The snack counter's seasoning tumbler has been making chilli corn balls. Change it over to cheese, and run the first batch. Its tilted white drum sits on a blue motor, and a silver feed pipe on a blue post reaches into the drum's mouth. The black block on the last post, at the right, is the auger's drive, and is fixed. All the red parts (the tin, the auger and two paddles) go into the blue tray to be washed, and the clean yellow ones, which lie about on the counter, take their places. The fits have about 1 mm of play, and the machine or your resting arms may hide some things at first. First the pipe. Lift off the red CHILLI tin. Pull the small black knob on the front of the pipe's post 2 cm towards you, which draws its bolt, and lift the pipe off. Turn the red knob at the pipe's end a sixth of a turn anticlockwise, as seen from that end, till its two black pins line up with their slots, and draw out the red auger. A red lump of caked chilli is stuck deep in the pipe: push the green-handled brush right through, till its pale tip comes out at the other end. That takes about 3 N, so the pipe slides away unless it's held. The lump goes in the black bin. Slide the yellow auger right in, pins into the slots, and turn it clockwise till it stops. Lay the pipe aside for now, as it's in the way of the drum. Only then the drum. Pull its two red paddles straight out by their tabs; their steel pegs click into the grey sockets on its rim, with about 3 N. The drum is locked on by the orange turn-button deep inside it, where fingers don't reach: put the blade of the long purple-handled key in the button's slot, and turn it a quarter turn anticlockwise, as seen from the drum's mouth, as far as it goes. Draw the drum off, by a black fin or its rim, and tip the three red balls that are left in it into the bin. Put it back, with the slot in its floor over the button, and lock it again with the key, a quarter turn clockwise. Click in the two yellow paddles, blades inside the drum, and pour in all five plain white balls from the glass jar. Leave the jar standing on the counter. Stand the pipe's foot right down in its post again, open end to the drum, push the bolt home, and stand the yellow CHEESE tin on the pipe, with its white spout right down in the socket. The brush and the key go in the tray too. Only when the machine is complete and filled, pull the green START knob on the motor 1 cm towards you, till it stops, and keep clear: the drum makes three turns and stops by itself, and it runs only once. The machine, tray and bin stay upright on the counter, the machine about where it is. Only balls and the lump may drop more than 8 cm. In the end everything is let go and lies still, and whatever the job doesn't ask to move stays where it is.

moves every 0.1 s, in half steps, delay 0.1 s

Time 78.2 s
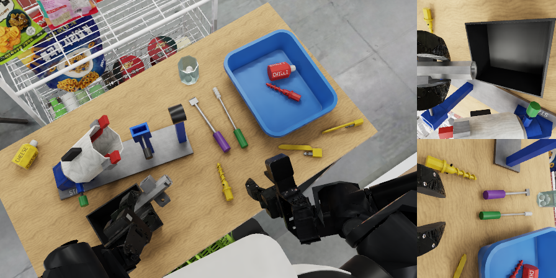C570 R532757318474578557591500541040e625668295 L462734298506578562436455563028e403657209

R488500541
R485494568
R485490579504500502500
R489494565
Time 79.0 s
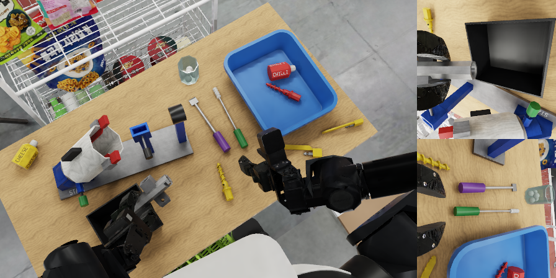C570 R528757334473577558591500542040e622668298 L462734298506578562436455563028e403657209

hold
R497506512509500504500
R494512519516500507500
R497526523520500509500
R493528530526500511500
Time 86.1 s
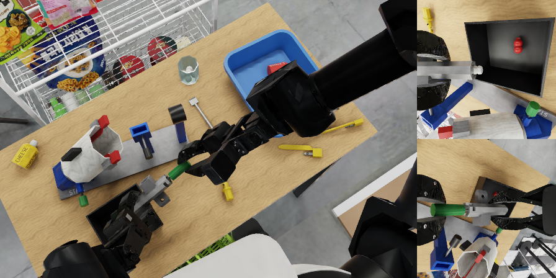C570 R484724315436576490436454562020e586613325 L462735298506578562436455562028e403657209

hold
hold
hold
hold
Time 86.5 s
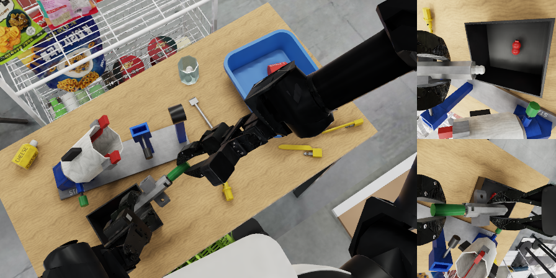C570 R483725314436576490436454562020e586613325 L462735298506578562436455563028e403657209

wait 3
R517492512
R533486524
R554478541
R569472552
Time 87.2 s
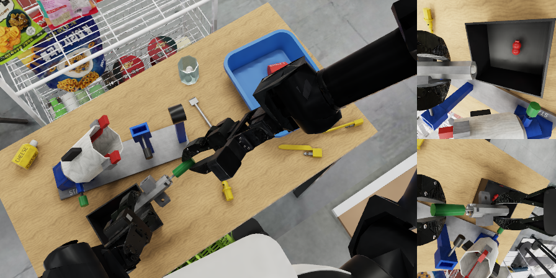C570 R488723317436576489435455561020e591613323 L462735298506578562436455563028e403657209

R575470562
R576468565
R576468565e584520450
R578468565e564508454
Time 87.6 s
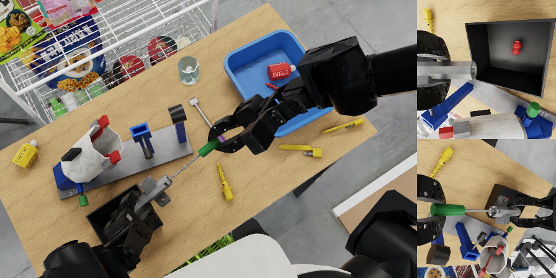C570 R504717328436576489435455561020e608613315 L462735298506578562436455563028e403657209

R571468558502516501490
R567468552504530502490
R564462528502546505490
R568462515499562508490
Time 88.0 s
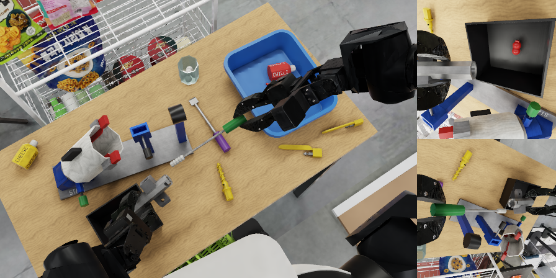C570 R517709339434575500447453570020e616606305 L462734298506578562436455563028e403657209

R572466506495566511490
R575470505493564516490
R569488513492558518490
R560504522493552521490
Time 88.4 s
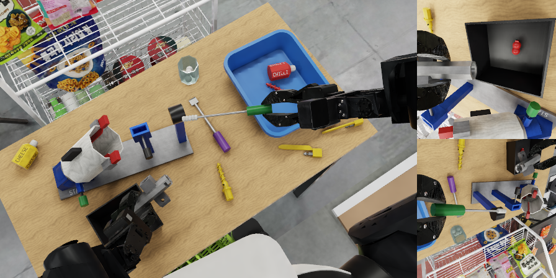C570 R533702343434567533495452588020e618593291 L462735298506578562436455563028e403657209

R548532530488552523490
R538554537483554523490
R531580544478558525490
R526598549474562528490
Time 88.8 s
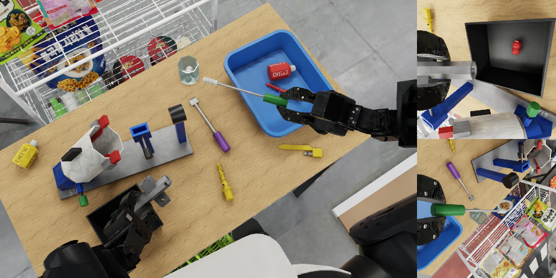C570 R541711352440560553539465585020e623604293 L462735298506578562436455563028e403657209

R523614547472560525490
R519620546471556522490
R519616541473550516490
R522612534474544510490
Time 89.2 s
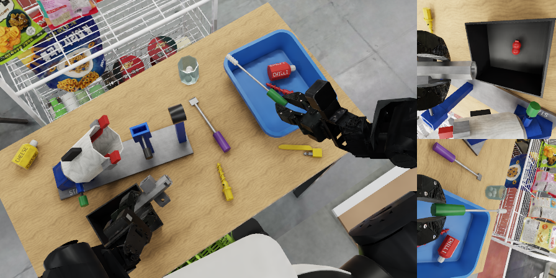C570 R546735362455564562576491565020e627627301 L462735298506578562436455563028e403657209

R518590523477534503490
R512570516478526499490
R504554511487514501490
R501548507494506499490
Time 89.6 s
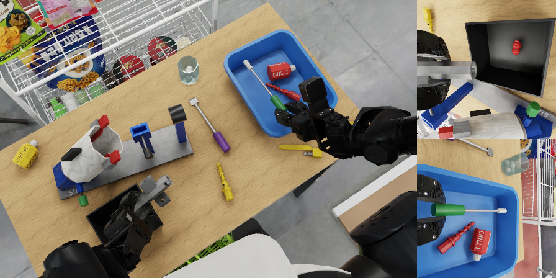C570 R549751365466573560587500549020e626641304 L462735298506578562436455563028e403657209

R502546501
R500538500
R500520500
R501508498
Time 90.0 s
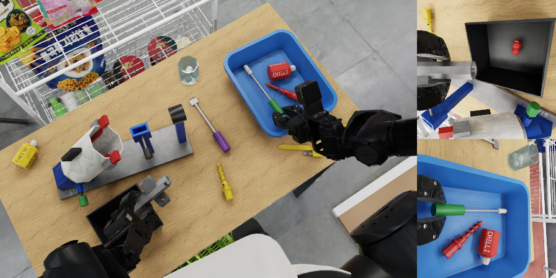C570 R549758365467574559588501548020e625647305 L462735298506578562436455563028e403657209

hold
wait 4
R500502500500500500514
R500502500500500500512
R500500500500500500510
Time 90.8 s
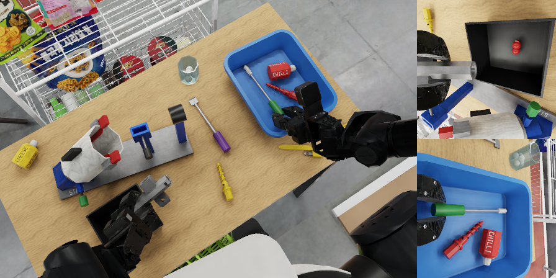C570 R549759365467574559588501548027e625648305 L462735298506578562436455563028e403657209

hold
hold
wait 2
R508484488
R513470475
